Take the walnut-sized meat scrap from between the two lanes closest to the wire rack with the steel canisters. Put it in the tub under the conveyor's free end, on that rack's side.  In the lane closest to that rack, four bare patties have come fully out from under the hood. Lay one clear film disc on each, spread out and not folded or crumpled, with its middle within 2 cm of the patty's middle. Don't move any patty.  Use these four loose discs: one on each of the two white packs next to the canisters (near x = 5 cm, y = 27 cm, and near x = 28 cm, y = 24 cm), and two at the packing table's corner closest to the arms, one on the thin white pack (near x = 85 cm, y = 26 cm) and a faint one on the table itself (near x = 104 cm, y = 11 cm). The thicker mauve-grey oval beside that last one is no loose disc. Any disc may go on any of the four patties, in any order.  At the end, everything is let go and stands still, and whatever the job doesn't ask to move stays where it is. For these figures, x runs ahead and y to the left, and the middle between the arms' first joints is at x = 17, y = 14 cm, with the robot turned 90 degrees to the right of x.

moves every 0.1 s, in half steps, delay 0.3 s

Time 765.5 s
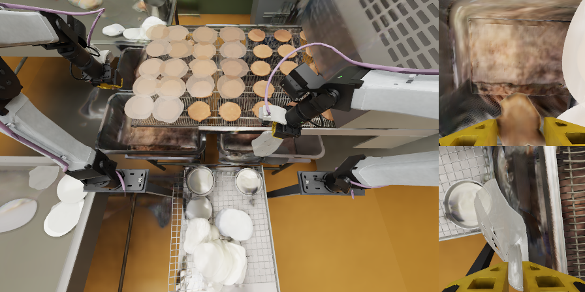C569 R549624316470595501514503599008 L394625367502598518599496509031

R483516613505482508493 L480652473492490503490
R483520609505484508493 L493656476490494503490
R485522605505488508493 L497652482492496503490
R488524601503490508493 L495648484494496504490
R486522593503490508493 L497648484494496504490
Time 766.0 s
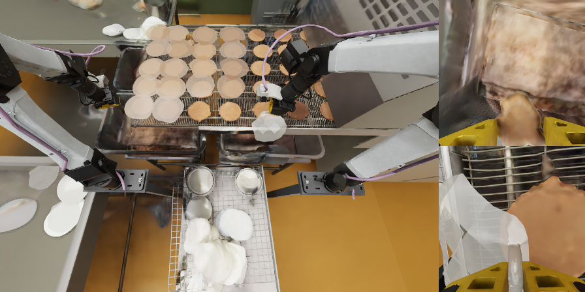C569 R550628339470595498508504600008 L382650362498598519596497526031

R487520583503490508493 L497648484494496504490
R487512553502492508493 L495648488494496506490
R488504529502492508493 L490644501496496506490
R487500513502492506493 L483628517502498508490
R487500511502494506493 L483614521503498508490
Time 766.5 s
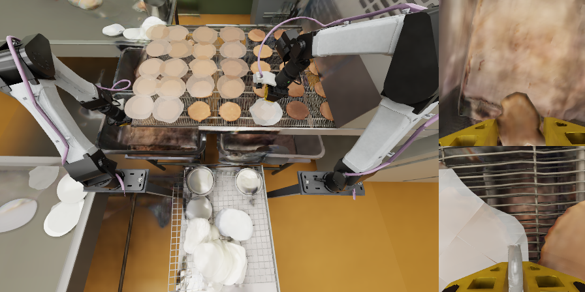C569 R550633358468595500506502600008 L383685358499599515596497527031

R487500511502494506493 L483590519503498508490
R487500509500494506493 L483574519503498508490
R490500507500496506493 L483538521505498508490
R494502506 L483510523505498508490
L483502523505498508490
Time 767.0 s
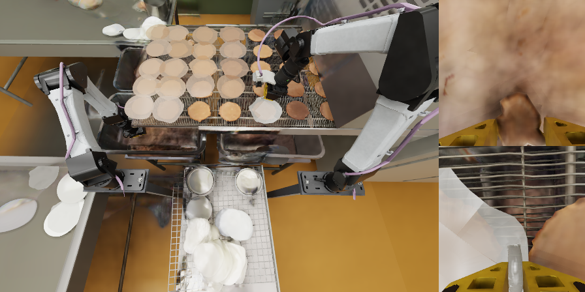C569 R549634359467595499504502600008 L383713356500599512596496527031

L483502523505498508490
L483502523505498508490
L483502523505498508490
L483502523505498508490
L483502523505498508490
